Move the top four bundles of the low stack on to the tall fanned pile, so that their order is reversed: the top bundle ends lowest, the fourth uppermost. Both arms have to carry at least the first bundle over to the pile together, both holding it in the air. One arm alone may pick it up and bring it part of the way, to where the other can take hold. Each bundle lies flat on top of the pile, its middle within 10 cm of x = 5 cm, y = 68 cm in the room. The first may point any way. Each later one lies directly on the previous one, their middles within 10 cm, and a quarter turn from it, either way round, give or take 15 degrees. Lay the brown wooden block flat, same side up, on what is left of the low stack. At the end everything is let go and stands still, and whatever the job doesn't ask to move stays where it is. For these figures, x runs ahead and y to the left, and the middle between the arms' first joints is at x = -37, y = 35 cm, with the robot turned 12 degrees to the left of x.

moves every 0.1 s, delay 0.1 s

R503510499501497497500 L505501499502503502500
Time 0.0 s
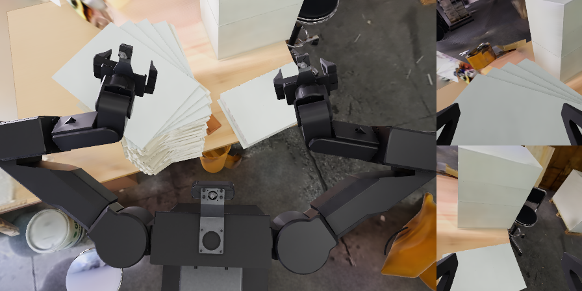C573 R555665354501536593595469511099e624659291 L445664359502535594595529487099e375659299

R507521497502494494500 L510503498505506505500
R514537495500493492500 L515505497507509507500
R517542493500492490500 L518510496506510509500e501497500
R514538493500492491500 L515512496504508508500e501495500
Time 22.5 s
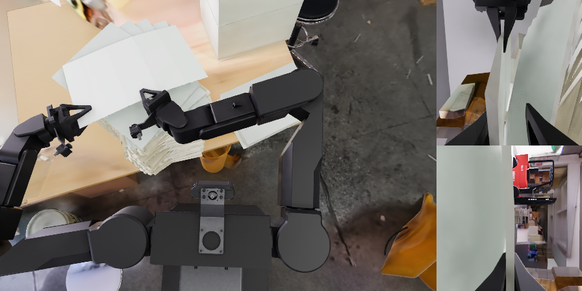C573 R447684345432521570491403521005e554659334 L414688332590501544510597478029e358677234

R501503501 L486495493
R501502501 L474496486
R500507502496500497514 L463493486502497501506
R500511502491500495508 L462490487503496501506
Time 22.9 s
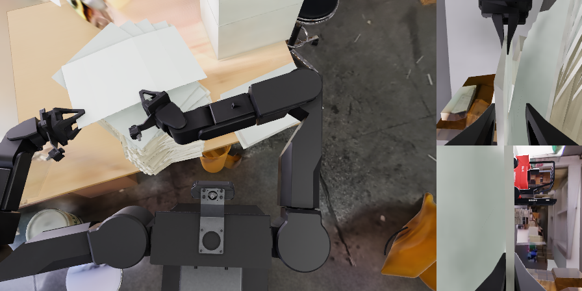C573 R447685345432524570489403523006e553658334 L407687327590501543510597478031e359679229

R500513503487501493517 L468480488506496503500
R499510503486501493509 L471475489507495504500
R498509503485500493514 L473469490509495504500
R497510503484500493509 L473468490510495504500
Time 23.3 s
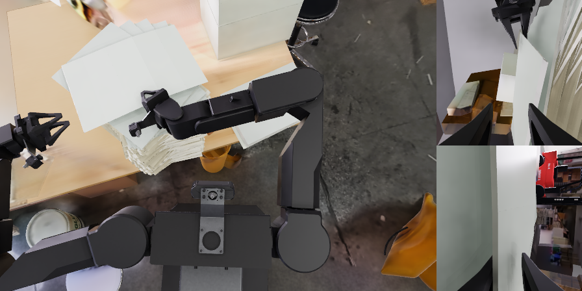C573 R448693345437549560477414546028e553657334 L395679322588502547506599486034e361681222

R503505493491501496506 L473468489509495504500
R508499482 L473469488509495504500
R512497470 L473468488509495504500
R514498467500497500500 L474471489508495503500
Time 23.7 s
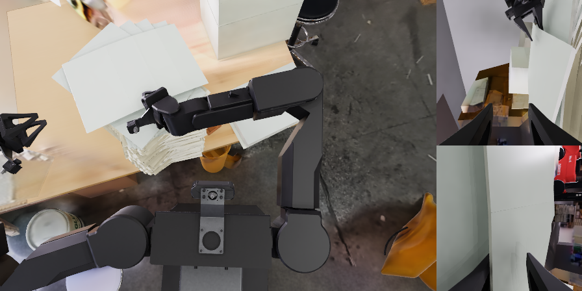C573 R449693341440553559476417550032e553656334 L387670319586502551501600494034e362682219

R511498478 L482478493507497502500
R509491489 L490489497504498501500
R508487496 L497495499
R507482499 L499496499
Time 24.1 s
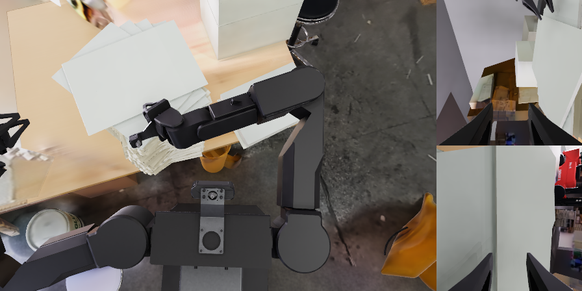C573 R451689334438553558475417550032e554654333 L383665317585501553500600498034e363683218

R507487499 L499496499
R507492500 L499496499
R507494501 L499496499
R506494500 L499497499
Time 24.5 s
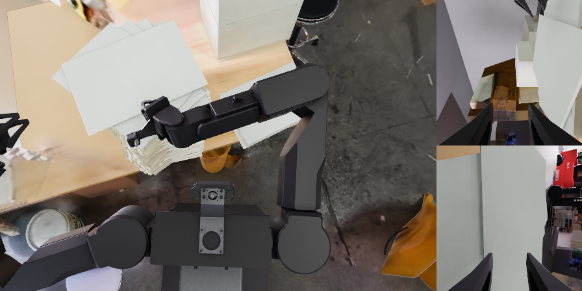C573 R451684333438552558475416549032e555650332 L383665317585501553500600499034e363683218

R507494501 L499498500
R506494501e507491496
R506495502e507491496
R506498503
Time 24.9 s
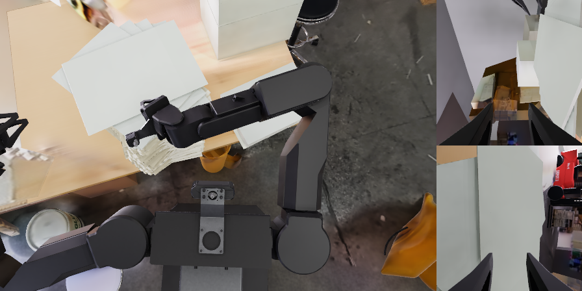C573 R451680332438552558475416548032e555648331 L383664317585500553500600500034e363684218

R506503504
R506504504
R506504503
R506505503
R506505503
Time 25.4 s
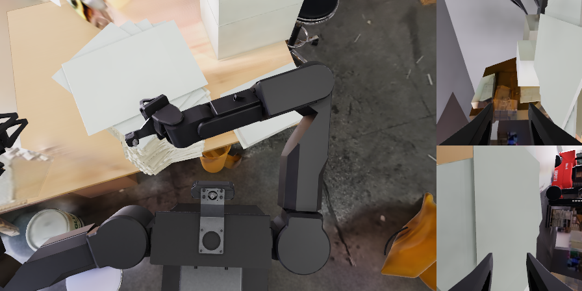C573 R452680333438552559476416549032e556646330 L383664317585500553500600500034e363684218

R504504502
R502504500
R501503499
R501503500
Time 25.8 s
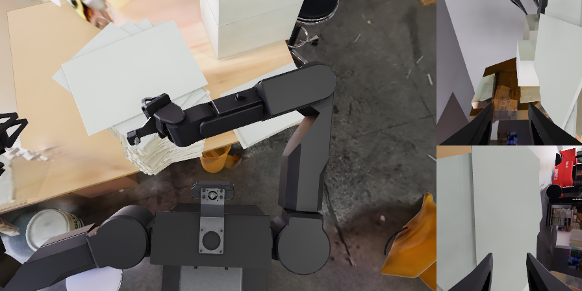C573 R453680333438552559476416549032e557646330 L383664317585500553500600500034e363684218

R501502500
hold
hold
hold
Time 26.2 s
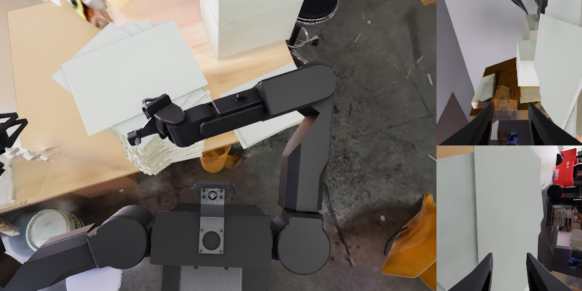C573 R453681333438553558475416549032e560647330 L383664317585500553500600500034e363684218

hold
R513501503
R526501506501502500500
R536501509501504500500
R536501507502503500500
R536501505502502499500
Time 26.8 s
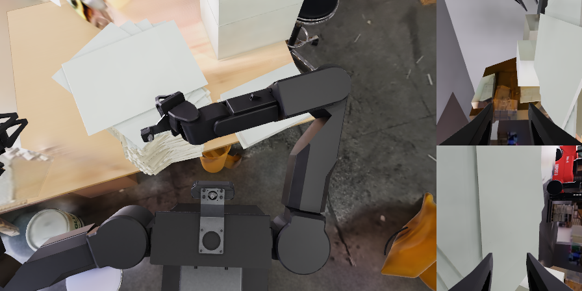C573 R467681336441552562478416550032e569648328 L383664317585500553500600500034e363684218

R526501504
R525500505501501500500
R529501505501501500500
R538501508502503500500
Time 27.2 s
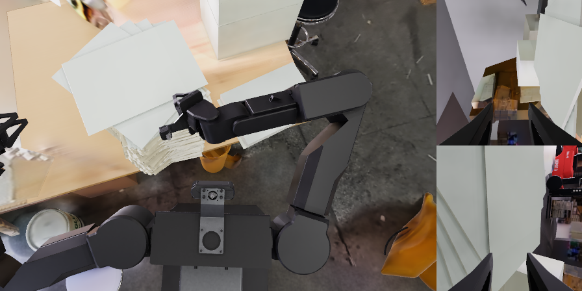C573 R476682338442552563477416549032e579649325 L383664317585500553500600500034e363684218

R526500506502503500500e526499488
R523500503502502500505e523498488
R528500504502501499505
R539498509503503500500
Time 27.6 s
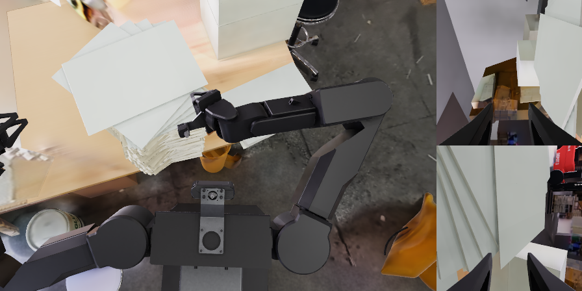C573 R490684340445552565479416550036e593651319 L383664317585500553500600500034e363684218

R528496508503504500500
R524501504503502500500
R526504503503501499500
R538506508502504499500
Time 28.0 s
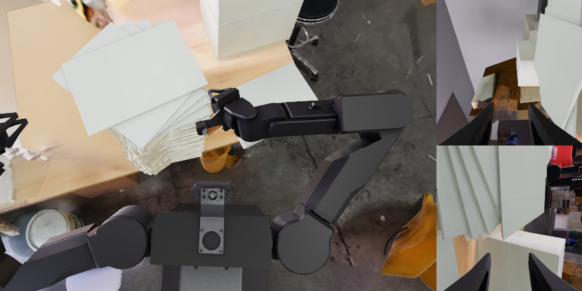C573 R500684342447551568480415548036e602653313 L383664317585500553500600500034e363684218

R527505507501503500500
R523509504501502500507
R526512504502502499507
R536516506502504499505
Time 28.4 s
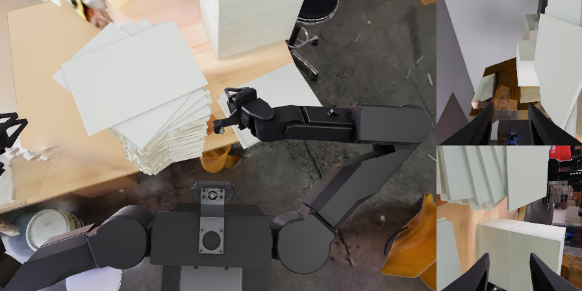C573 R513688344451550572481414547042e613657305 L383664317585500553500600500034e363684218

R525510504501503500500
R521513502501502500506
R522516502502501499505
R533525504500504499500
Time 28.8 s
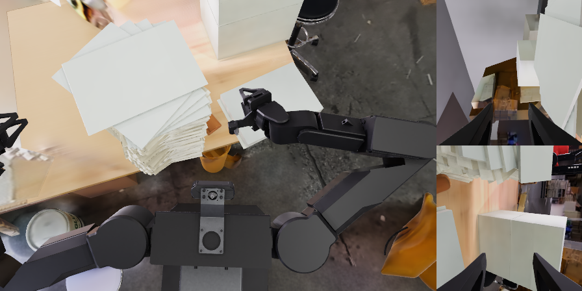C573 R521693345453549573482413546047e620661298 L383664317585500553500600500034e363684218

R523516503501503499500
R519517501501502499507
R519520501502501500507
R528530502500504500500
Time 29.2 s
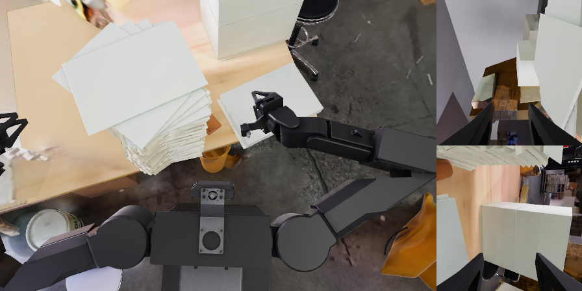C573 R532702346456547576483412545053e627667290 L383664317585500553500600500034e363684218

R520521502500504499500
R515520500500502499507
R515522501502501500507
R524534500499504499500
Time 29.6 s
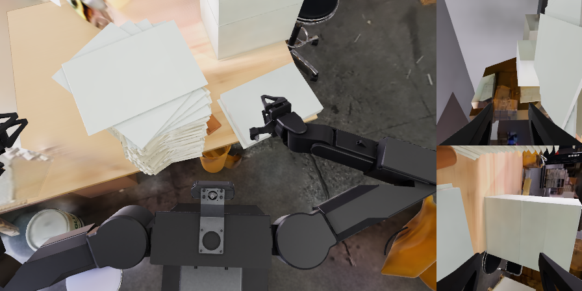C573 R539711347459547578484412544059e631672284 L383664317585500553500600500034e363684218

R517525500499503499500
R514522501501502500507
R516524503502502500507
R523537500499504499500
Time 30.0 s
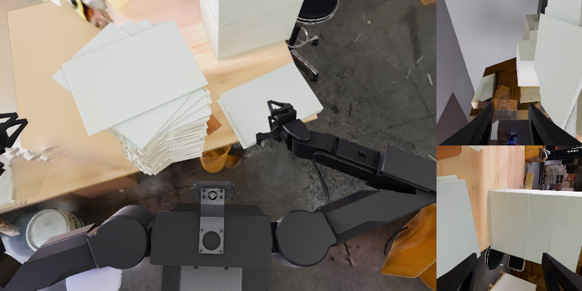C573 R544720345460546579485411543065e633676280 L383664317585500553500600500034e363684218

R517524503500504499500
R517525503499503499507
R518525505502503499507
R525537504500505498505
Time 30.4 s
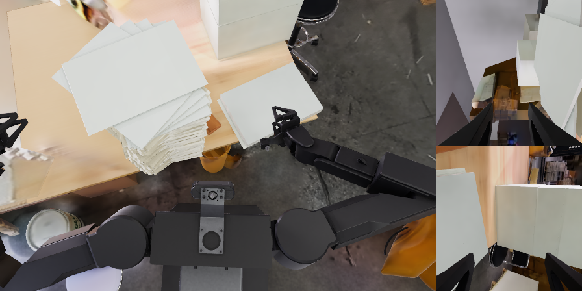C573 R551731346463545582486411543071e634680276 L383664317585500553500600500034e363684218

R518527503499503499500
R517525503500503499507
R520525505502504499507
R525538502500504498500
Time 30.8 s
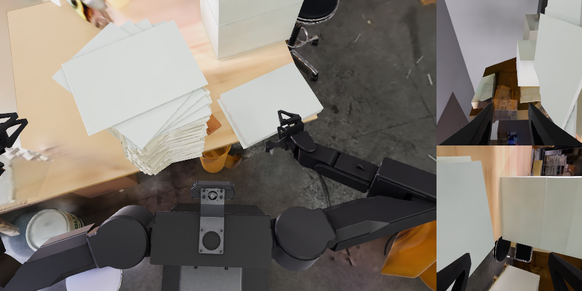C573 R556739346465544583488410542077e635683275 L383664317585500553500600500034e363684218

R519527503500503498500
R519526504500503498507
R519526505502503499507
R525538502500504497505
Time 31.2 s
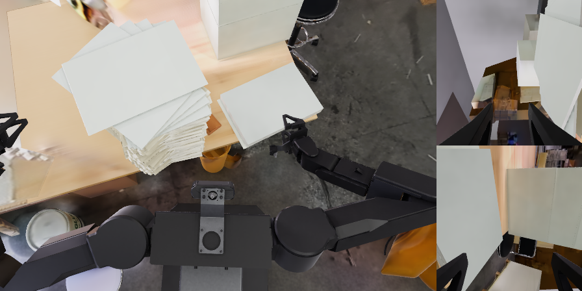C573 R562749346468543585489410541083e635686275 L383664317585500553500600500034e363684218

R518529502500503497500
R515525504501502498507
R515526505502501499507
R520538503500502498500
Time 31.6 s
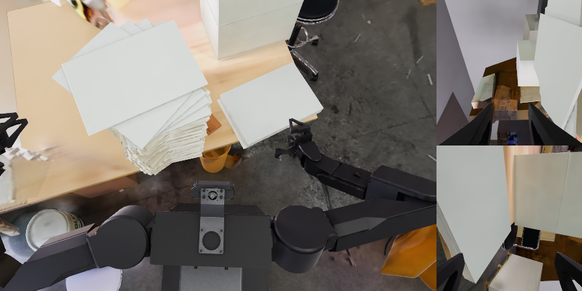C573 R570759346472542586490409541090e634690275 L383664317585500553500600500034e363684218

R512529503
R508527505501501499506
R508528507503501500506
R511540505
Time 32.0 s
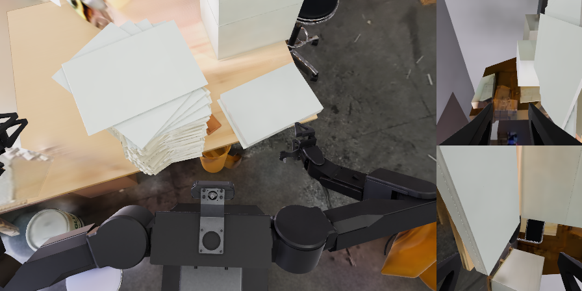C573 R577772346476542588491409541095e633695277 L383664317585500553500600500034e363684218

R508531503
R505528508501501498500
R500531512
R497540511
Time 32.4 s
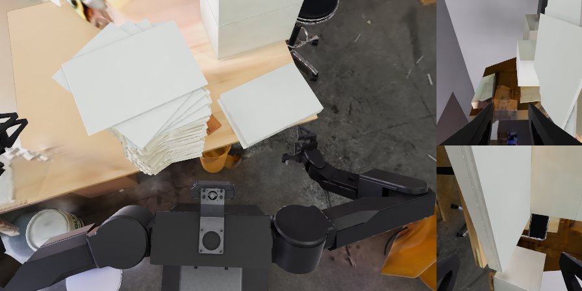C573 R580781347478541588491409540095e631701280 L383664317585500553500600500034e363684218

R498530508
R500524509
R496520510501501500500
R491521510
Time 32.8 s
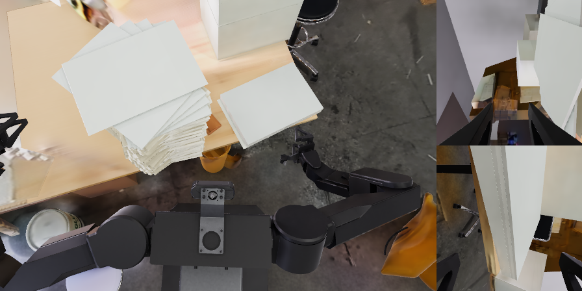C573 R582791349478542588490409540095e627708284 L383664317585500553500600500034e363684218

R490517509
R494512509
R495510508
R493509507
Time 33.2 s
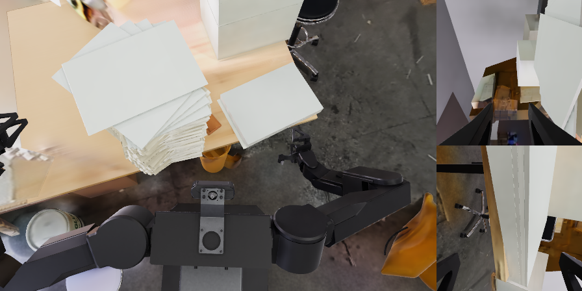C573 R581797350479542588490409541095e624713287 L383664317585500553500600500034e363684218

R491508507
R491508508
R492509507
R492506507
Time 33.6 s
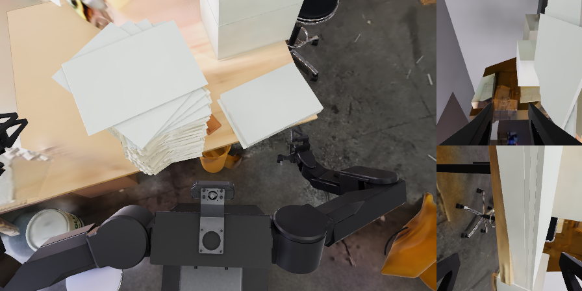C573 R580800351478542588490409541095e623715287 L383664317585500553500600500034e363684218

R493503506
R493500506
R492500506
R492500506
R492500505
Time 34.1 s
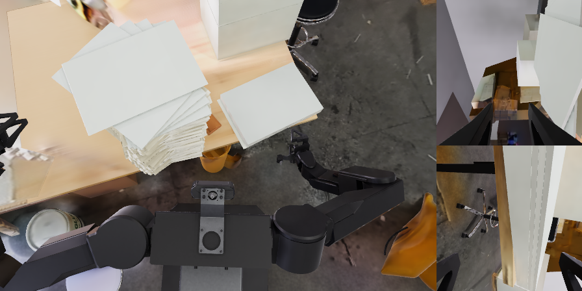C573 R580801352479542588489409541095e622716288 L383664317585500553500600500034e363684218

R493499504
R497499503
R500499502
hold
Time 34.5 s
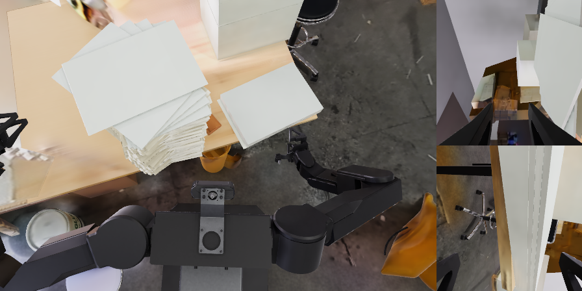C573 R579801352478542588490409540095e620717290 L383664317585500553500600500034e363684218

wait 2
R493501513
R487503524
R481504532
R482500537
R494504524
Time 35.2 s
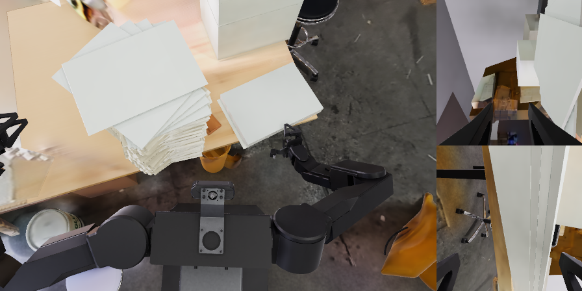C573 R572803362477542588491409541095e616720294 L383664317585500553500600500034e363684218

R501508511
R507514501
R505516498
R502519496
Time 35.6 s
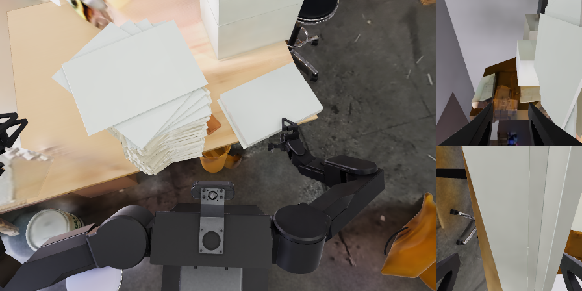C573 R573806365477540589491408539096e613723297 L383664317585500553500600500034e363684218

R501519496
R507517485
R512516472497500498500
R517516461496499498500
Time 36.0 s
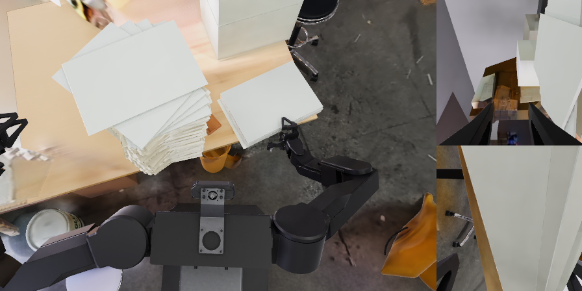C573 R572806367477536591493407535097e612725296 L383664317585500553500600500034e363684218

R521516456495499497500
R524516455494500496500
R522516459494500497500
R517516465494499497500
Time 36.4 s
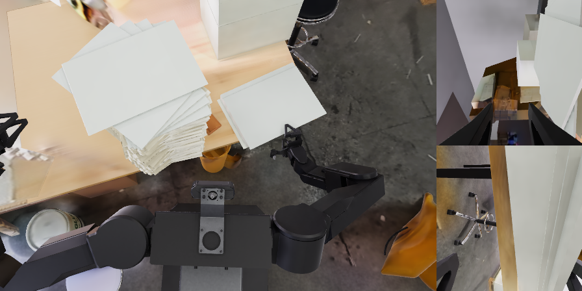C573 R576806358477536591493407535097e615724292 L383664317585500553500600500034e363684218

R513501472495499497500
R511487476495499497500
R510488481495499498500
R507491492
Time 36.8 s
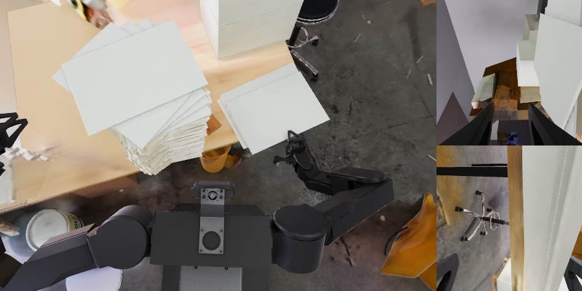C573 R579805350478542588491409541097e619721289 L383664317585500553500600500034e363684218

R502494500
R502497499
R503497499
R503497499
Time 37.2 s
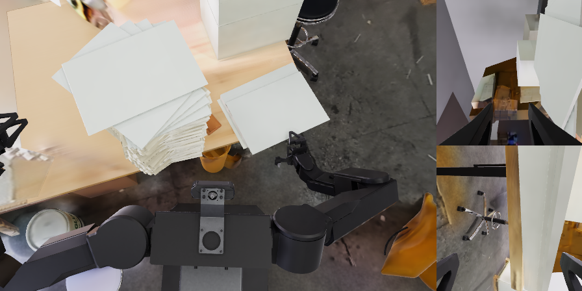C573 R579804350477541588491409541097e620719288 L383664317585500553500600500034e363684218

R504498499
R505499499
R504499499
R502499500
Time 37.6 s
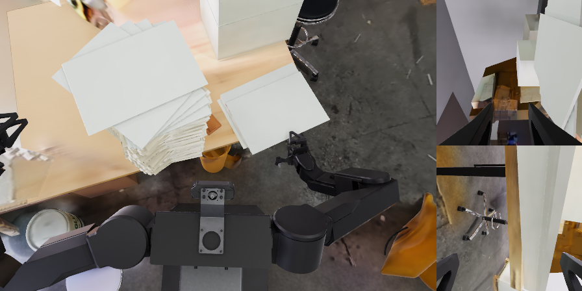C573 R580804350477542588491409541097e620719288 L383664317585500553500600500034e363684218

hold
hold
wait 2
R498496504507500501483
R496492509513501503483
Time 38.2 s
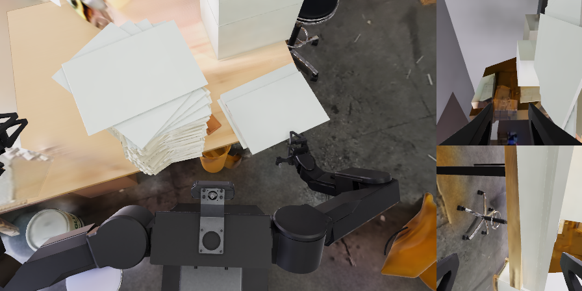C573 R580800351477535591491406533084e620720288 L383664317585500553500600500034e363684218

R497497510513502503471
R490502508512501504481
R488499511513501505470
R491497512514501504482
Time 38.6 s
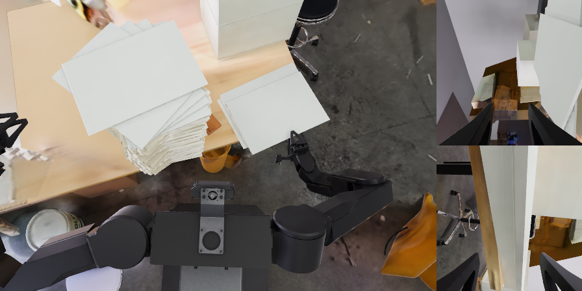C573 R578797355477515596497401514044e616726289 L383664317585500553500600500034e363684218

R493498511514501503470
R493499510514502503482
R494503506508501502470
R495507502502501501482
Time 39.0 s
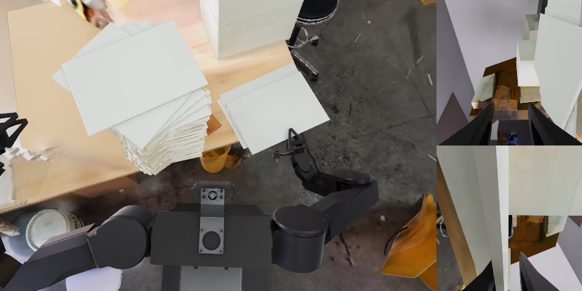C573 R577795358477500597499400500007e612731289 L383664317585500553500600500034e363684218

R498503501500501501493
R498502501500501501495
R498501501500501501495
R498501501500501501495
R497489501
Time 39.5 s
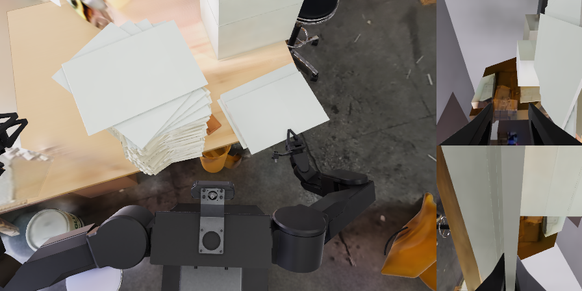C573 R577795358477500597499400500005e612732289 L383664317585500553500600500034e363684218

R498476501
R496454500
R503436501
R505424504503499502495
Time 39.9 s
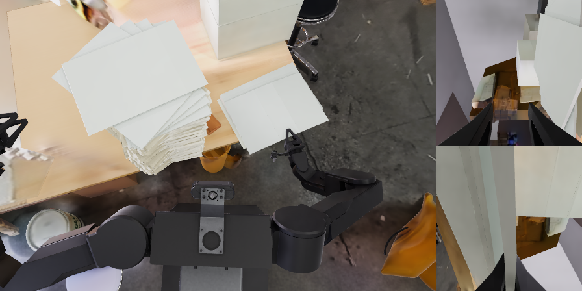C573 R577783357479504598497400503005e619721288 L383664317585500553500600500034e363684218

R500422504504499503495
R494423502504498504495
R493425500503498504495
R496448500503499503495
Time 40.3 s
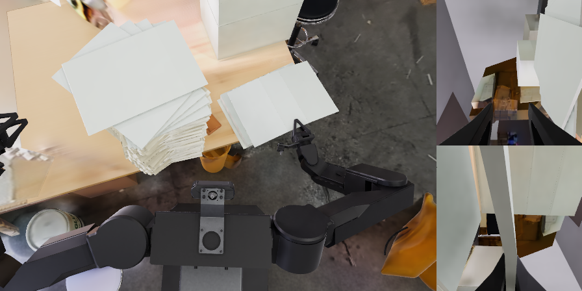C573 R576760358478502597498400502005e627707284 L383664317585500553500600500034e363684218

R499470500503500503495
R499490500
R499492500
R500491501
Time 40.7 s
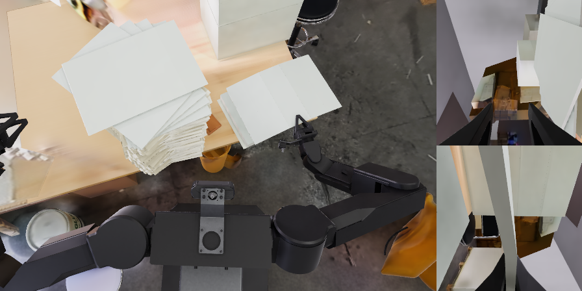C573 R576757358478502597499400501005e629702283 L383664317585500553500600500034e363684218

R500491500
R501492501
R502493502
R503495502
